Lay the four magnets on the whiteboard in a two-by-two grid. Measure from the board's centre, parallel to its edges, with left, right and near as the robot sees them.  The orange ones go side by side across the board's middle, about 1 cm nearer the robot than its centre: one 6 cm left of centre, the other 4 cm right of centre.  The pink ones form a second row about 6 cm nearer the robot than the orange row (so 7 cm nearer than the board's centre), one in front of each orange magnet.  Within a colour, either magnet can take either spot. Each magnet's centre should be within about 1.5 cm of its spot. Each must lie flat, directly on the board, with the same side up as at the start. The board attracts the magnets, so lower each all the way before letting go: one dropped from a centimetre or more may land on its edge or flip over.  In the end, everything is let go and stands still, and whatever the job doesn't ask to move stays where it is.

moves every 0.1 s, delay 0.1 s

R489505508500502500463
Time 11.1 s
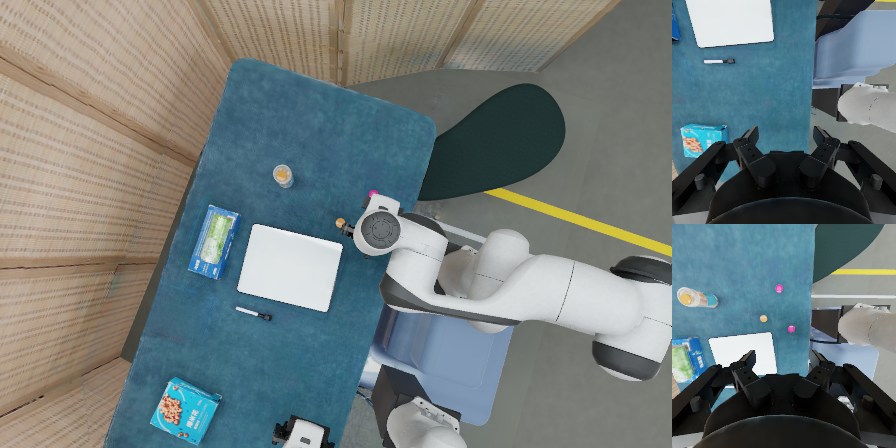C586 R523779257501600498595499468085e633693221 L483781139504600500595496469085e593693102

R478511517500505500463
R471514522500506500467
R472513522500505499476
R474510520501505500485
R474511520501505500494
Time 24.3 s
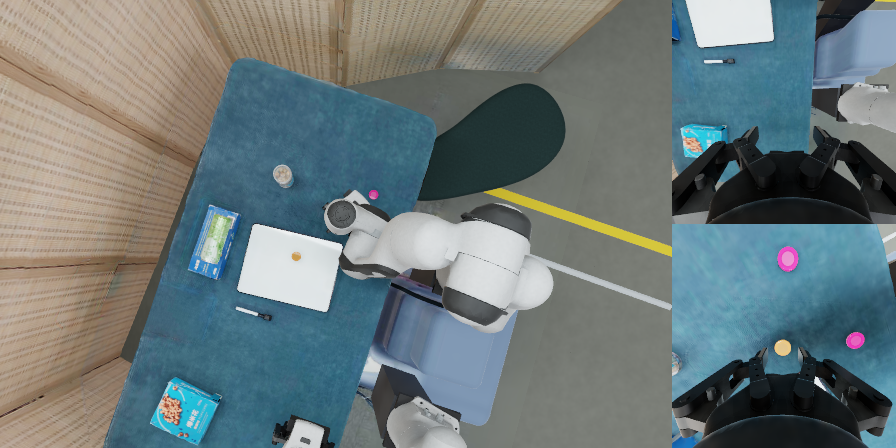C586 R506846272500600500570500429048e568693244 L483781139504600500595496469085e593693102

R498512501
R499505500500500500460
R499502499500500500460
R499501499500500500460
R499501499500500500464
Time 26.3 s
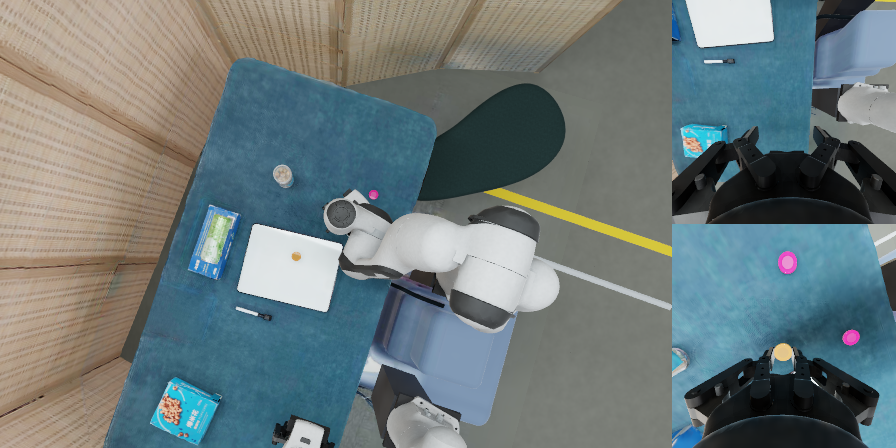C586 R505842272500600500569500428028e571691243 L483781139504600500595496469085e593693102

hold
hold
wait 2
R492499489
R483499478
R476499470
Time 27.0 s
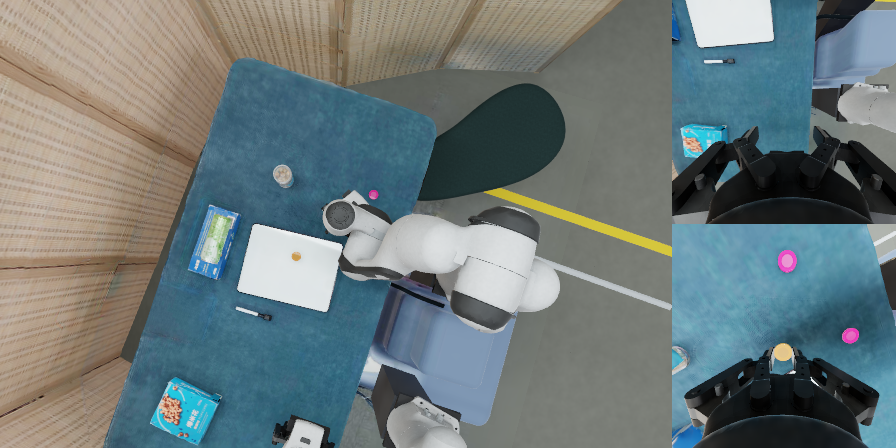C586 R503841269500600500569500428028e571691242 L483781139504600500595496469085e593693102

R477501472
R479501475
R478501473
R478500473
R478501474
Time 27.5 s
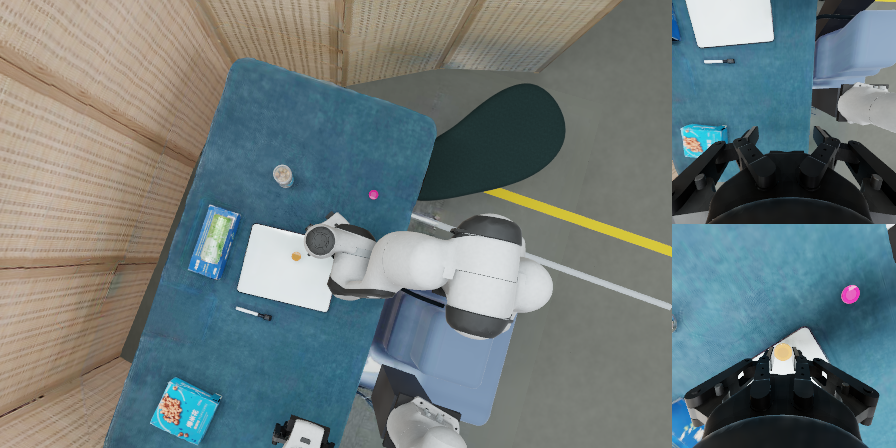C586 R492841254500600500569500428028e566693239 L483781139504600500595496469085e593693102

R478501474
R479501473
R479501473
R478500474
R478500474
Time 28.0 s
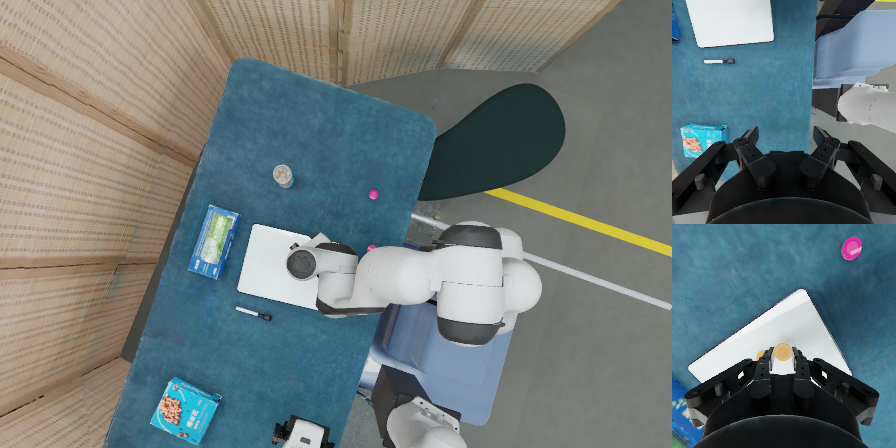C586 R481841241500600500569500428028e561695235 L483781139504600500595496469085e593693102

R478501473
R478502473
R478502473
R479506474
R480510475
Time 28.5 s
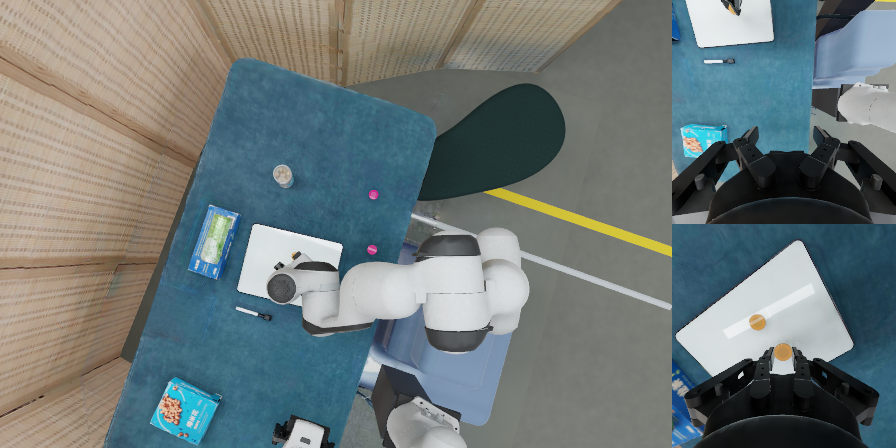C586 R469841227500600500569500428028e554699231 L483781139504600500595496469085e593693102

R486517483
R492519491
R497515499
R498510500
R498505499
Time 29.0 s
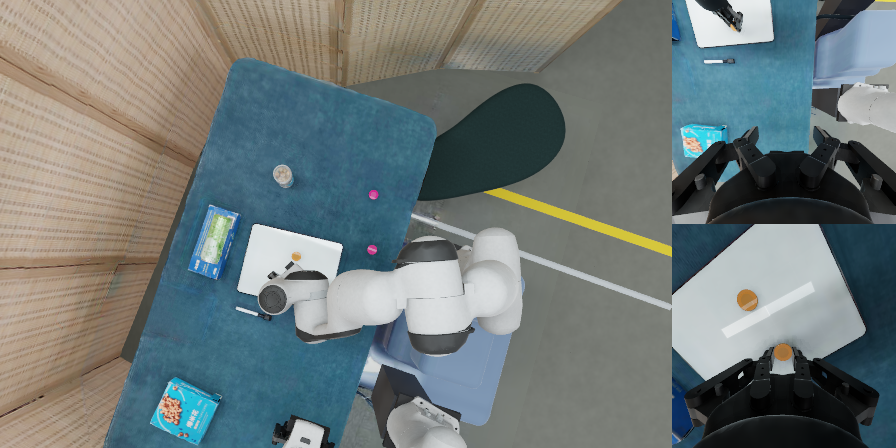C586 R465848221500600500569500428028e547704229 L483781139504600500595496469085e593693102

R498503499
R498502499500500500520
R499500500500500500520
R499500500499500500520
R500500500499500500513
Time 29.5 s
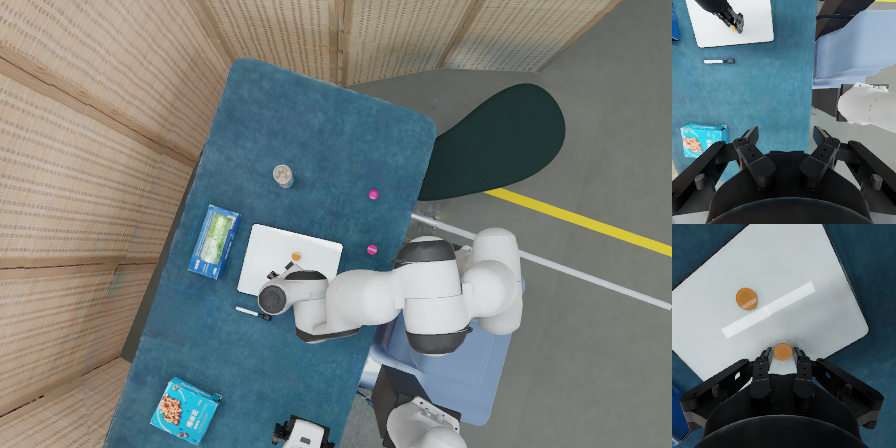C586 R464849221500600501569500428039e547705229 L483781139504600500595496469085e593693102

R500494499
R500488498
R501479498
R501476499
R501486499
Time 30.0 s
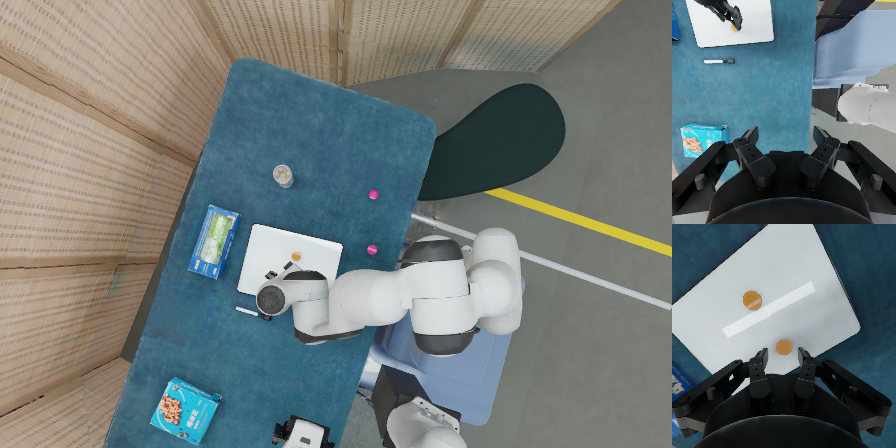C586 R464843221500600501569500428048e549703229 L483781139504600500595496469085e593693102

R501497499
R501505499
R499503498
R499500498
hold
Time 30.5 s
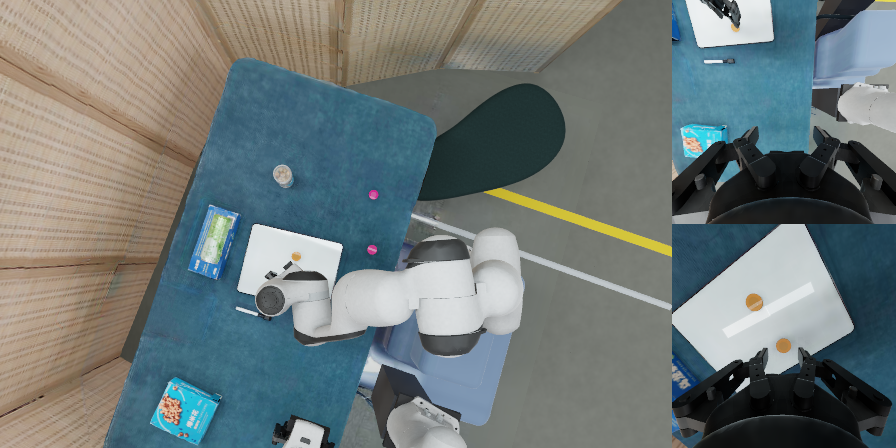C586 R464840221500600500569500428048e552701230 L483781139504600500595496469085e593693102

hold
hold
hold
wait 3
R509501511
R519501522
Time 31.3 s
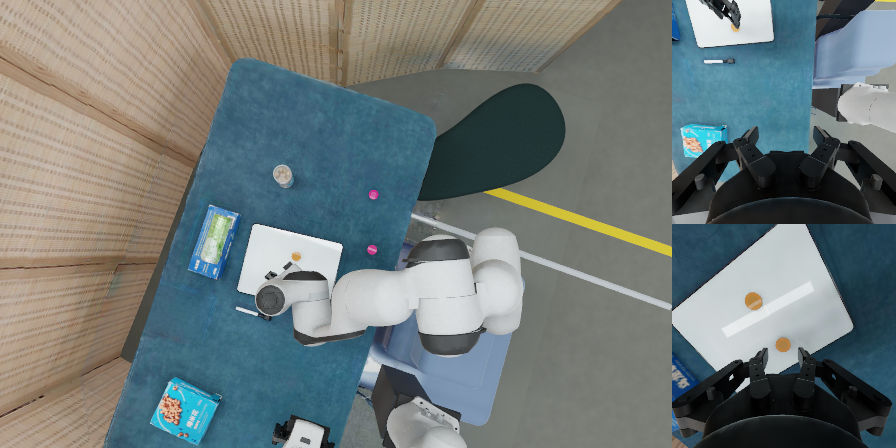C586 R465840221500600500569500428048e552701230 L483781139504600500595496469085e593693102

R526500530
R525498527
R524499524
R524500526
R524500527
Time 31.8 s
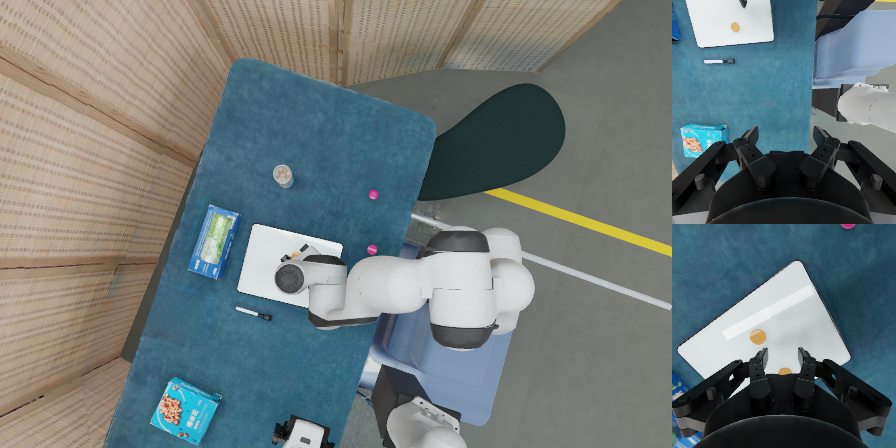C586 R477841234500600500569499428048e558697234 L483781139504600500595496469085e593693102

R523499526
R523499525
R523499526
R524500526
R524500525
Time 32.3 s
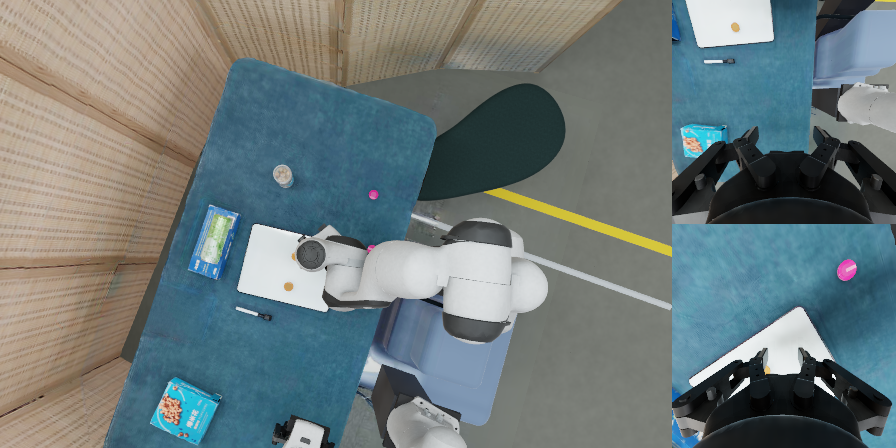C586 R489841248500600500569500428048e565693237 L483781139504600500595496469085e593693102

R523500525
R523499526
R523499526
R524500525
R523500525
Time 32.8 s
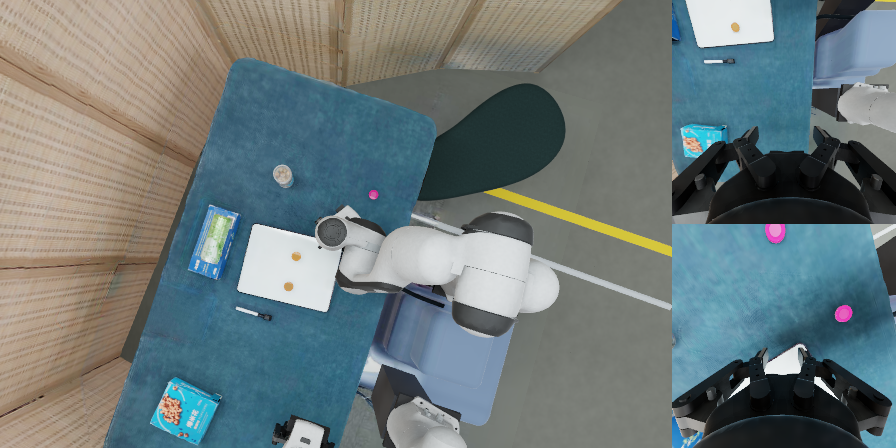C586 R501841262500600500569500428048e571691240 L483781139504600500595496469085e593693102

R523500526
R523499526
R524499526
R524500525
R523500525
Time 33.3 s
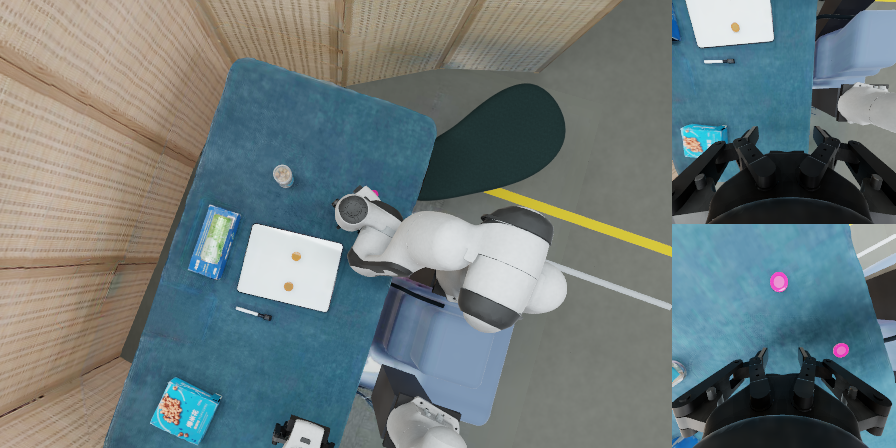C586 R514842275500600500569500428048e576690243 L483781139504600500595496469085e593693102

R523500525
R522499525
R520500522
R513500515
R510502510
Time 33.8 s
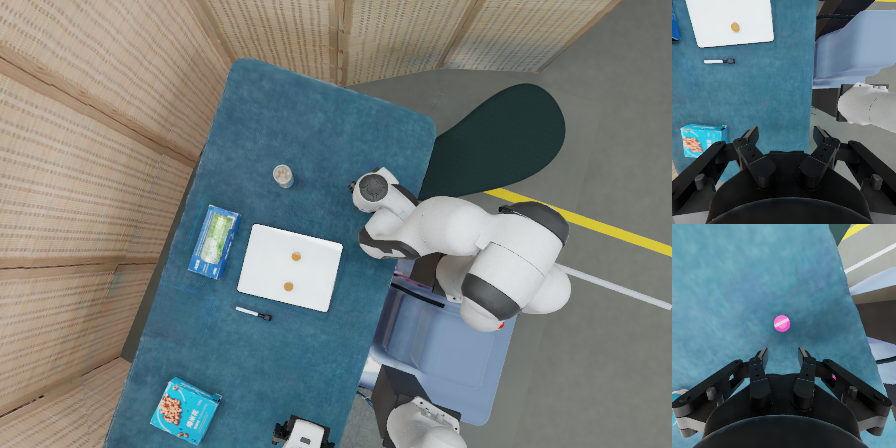C586 R525842288500600500569500428048e579689246 L483781139504600500595496469085e593693102

R509504509
R510505511
R508504510
R505503506
R504502505
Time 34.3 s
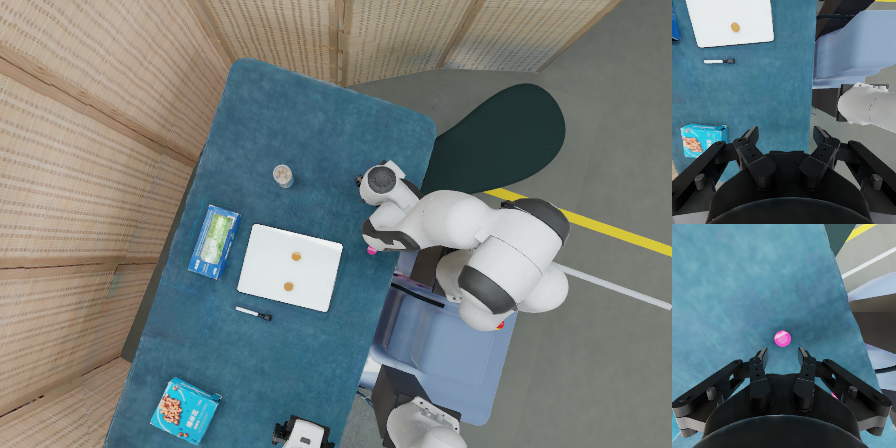C586 R530844292500600500569500428048e579690248 L483781139504600500595496469085e593693102

R504503506
R504502506
R505502506
R503502504
R502501502
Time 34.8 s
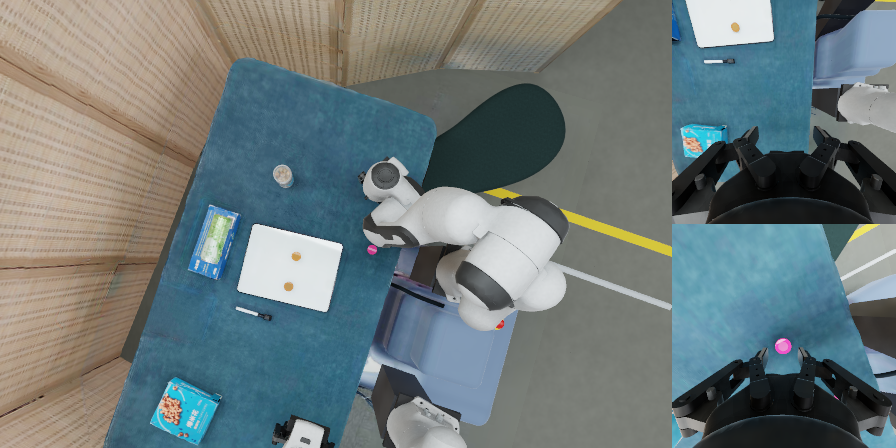C586 R532845295500600500569500428048e578690249 L483781139504600500595496469085e593693102

hold
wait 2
R499506500
R499513499
R499515499
R499512500
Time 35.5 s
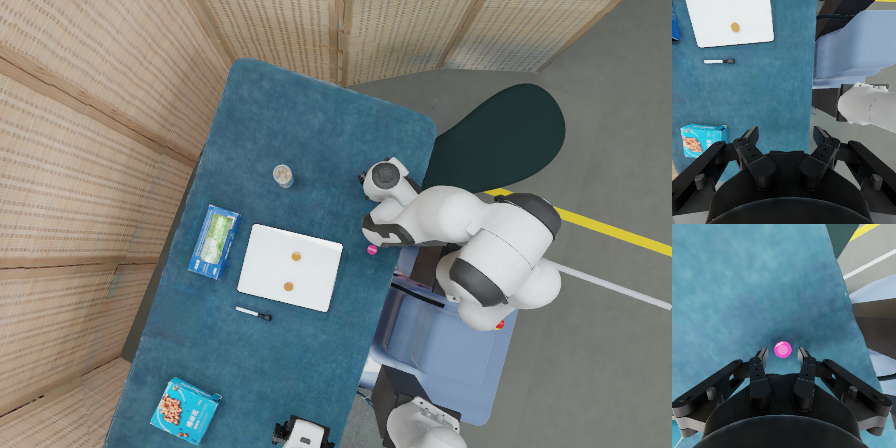C586 R532848295500600500569500428048e575691251 L483781139504600500595496469085e593693102

R499504501500500501460
R499502501500500500460
R499501500500500500460
R500501499500500500465
R500501500500500500472
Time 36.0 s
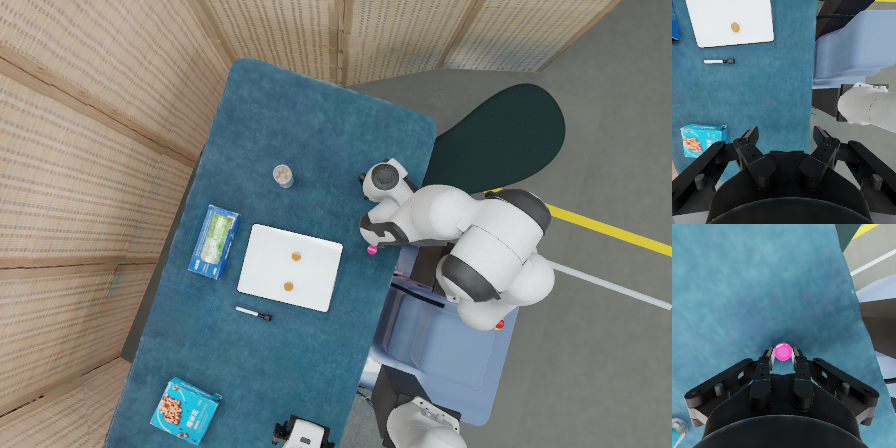C586 R532850295500600500570500428028e573693252 L483781139504600500595496469085e593693102

R500501499500500500472
R501499499500500500472
R501498499
R501491499
R500485500
R500478500
R501477500
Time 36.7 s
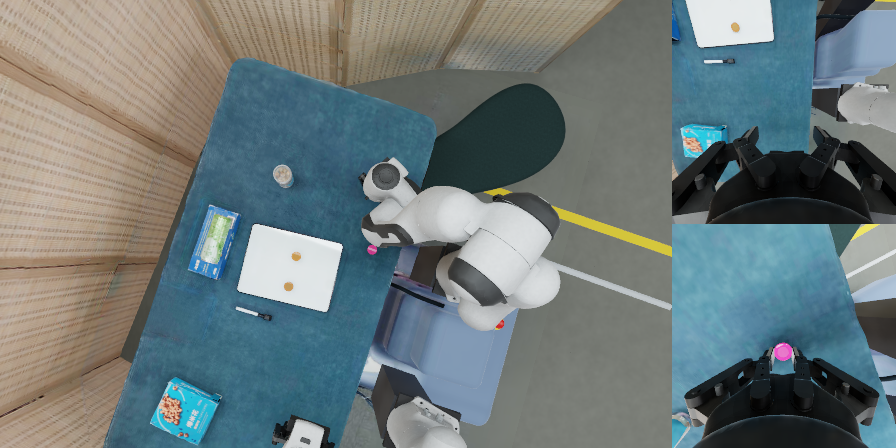C586 R532846295499600500570500428028e576691250 L483781139504600500595496469085e593693102

R501485500
R501495499
hold
hold
hold
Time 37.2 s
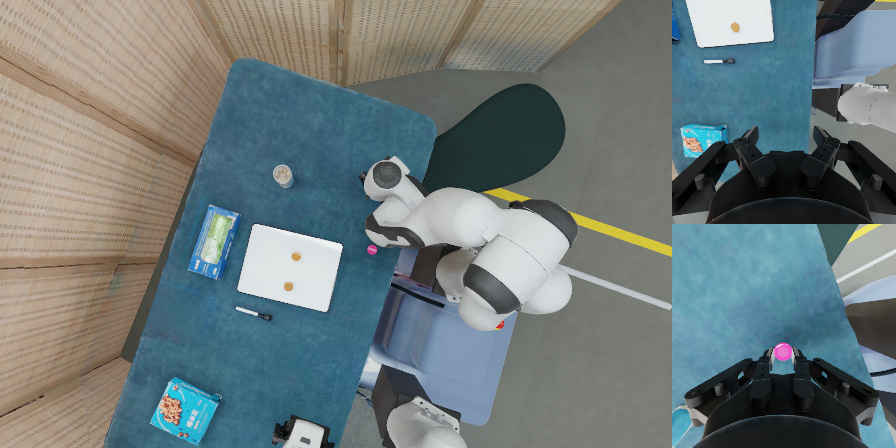C586 R532842295500600500570500428028e581689247 L483781139504600500595496469085e593693102

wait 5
R490499489
R480499477
R475499472
R478500474
R479500477
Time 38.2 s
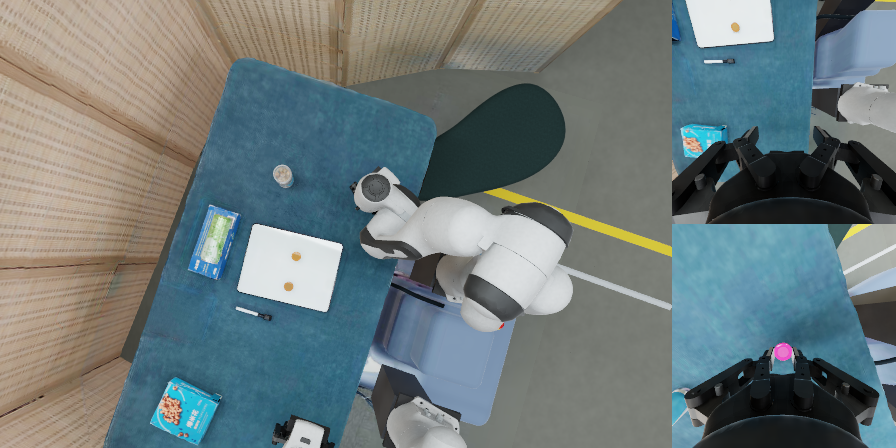C586 R524841286499600500570500428028e580689245 L483781139504600500595496469085e593693102

R478500476
R477501474
R478501476
R478500476
R477500475
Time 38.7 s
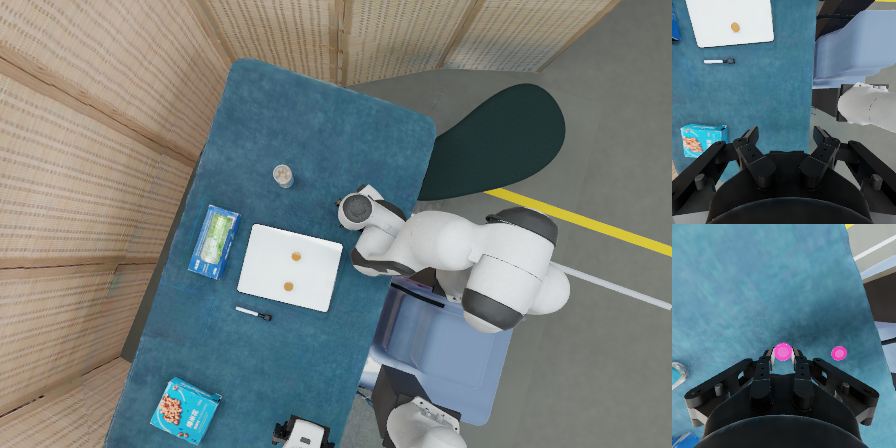C586 R513841273499600500570500428028e577689242 L483781139504600500595496469085e593693102

R477500475
R478501476
R477501475
R477501475
R478501475
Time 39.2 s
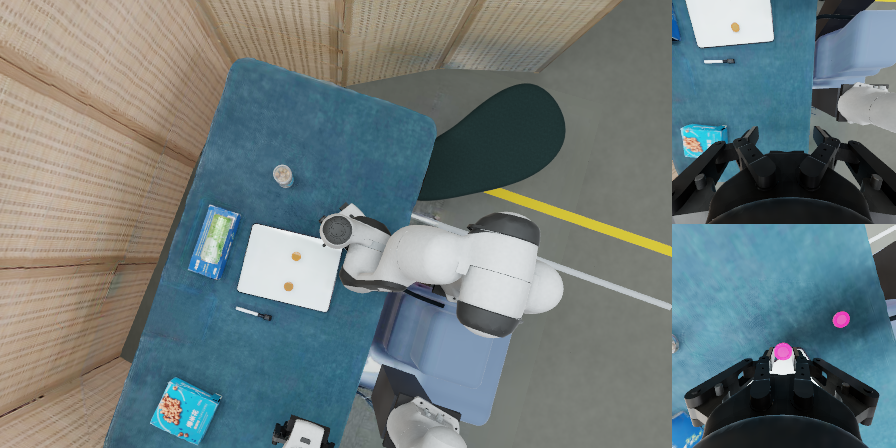C586 R501841260499600500570500428028e572690240 L483781139504600500595496469085e593693102

R478501475
R477501475
R477502475
R478506476
R479510477
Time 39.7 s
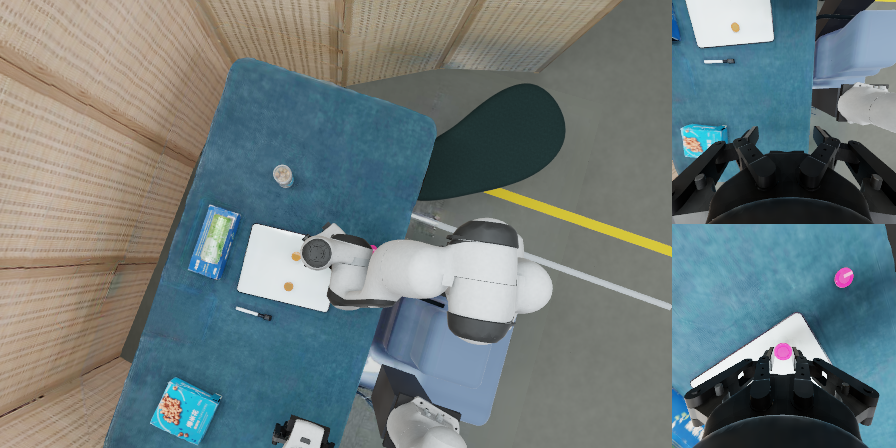C586 R489841247499600500570500428028e565693237 L483781139504600500595496469085e593693102

R485516484
R491519490
R497516500
R498511501
R499505500
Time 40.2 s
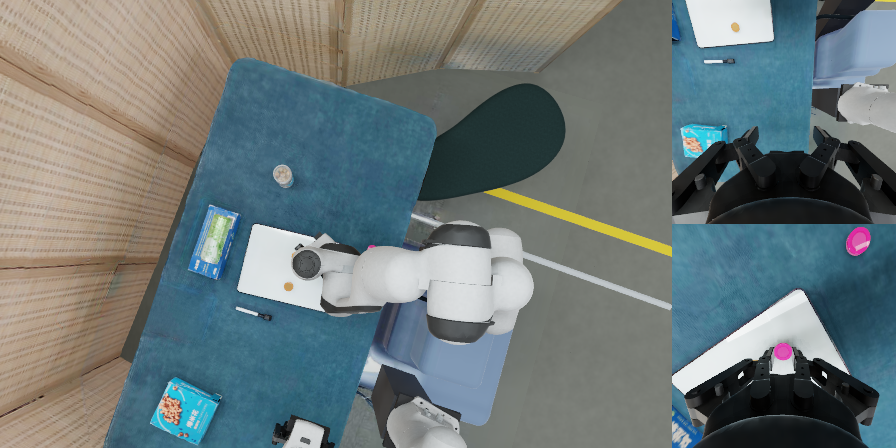C586 R484848242500600500569500428028e557697236 L483781139504600500595496469085e593693102

R499503500
R499501500500500500520
R499500500500500500520
R499500500500500500520
R499499500500500500513
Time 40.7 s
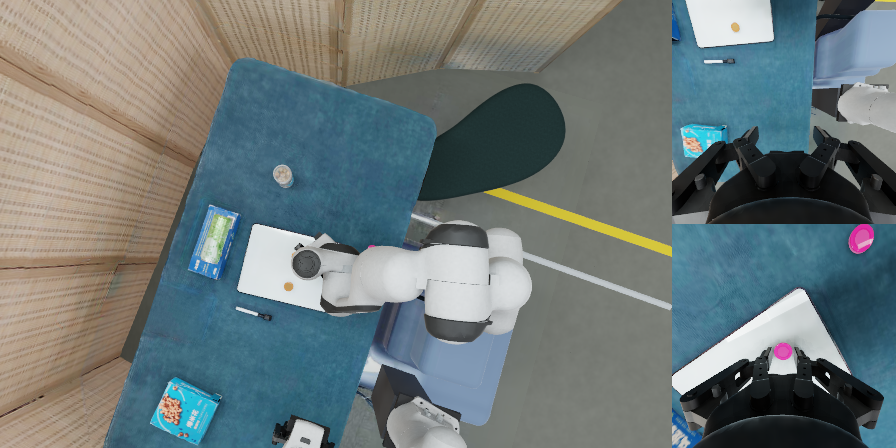C586 R484849242500600500569500428039e557698236 L483781139504600500595496469085e593693102

R500494500
R500488500
R501479500
R501475499
R501484499
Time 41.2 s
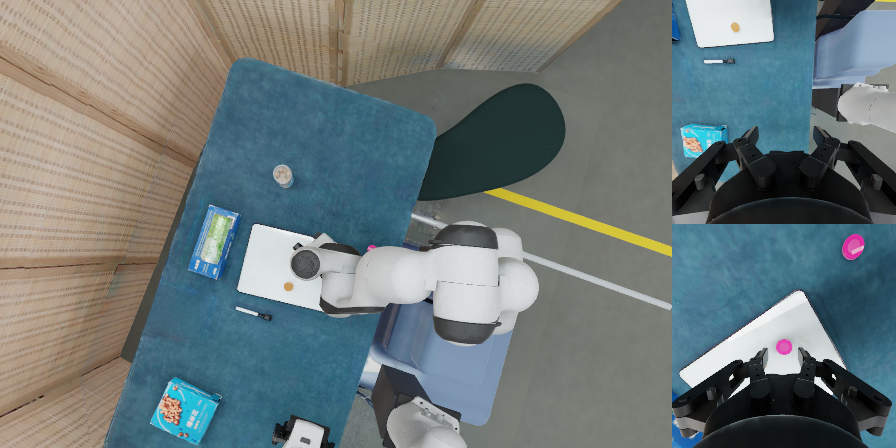C586 R484843242500600500569500428048e560696236 L483781139504600500595496469085e593693102

R501496499
R501504499
R500502499
hold
hold
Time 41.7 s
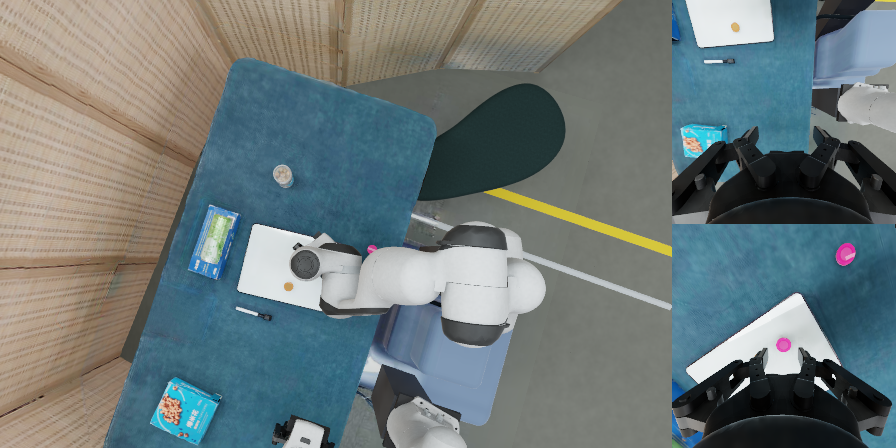C586 R484840242500600500569500428048e564694235 L483781139504600500595496469085e593693102

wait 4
R513501503
R527501506501500499500
R537501508
R536500508
R531501507501499500500
R532501508
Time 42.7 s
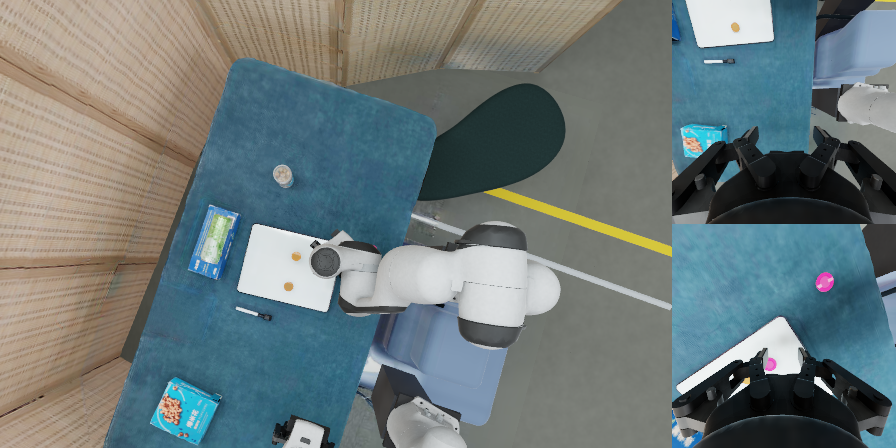C586 R499841244501600501569500428048e571690235 L483781139504600500595496469085e593693102

R533501508501500499500
R533501508
R532501508
R530501507501500500500
R529501507
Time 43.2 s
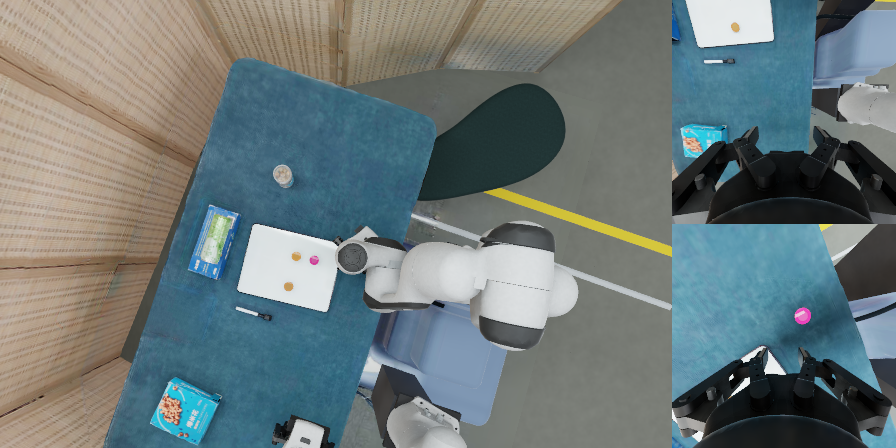C586 R516842247502600502569499428048e580688236 L483781139504600500595496469085e593693102

R518500504
R513502503501500500500
R512504503
R513505504
R510504503
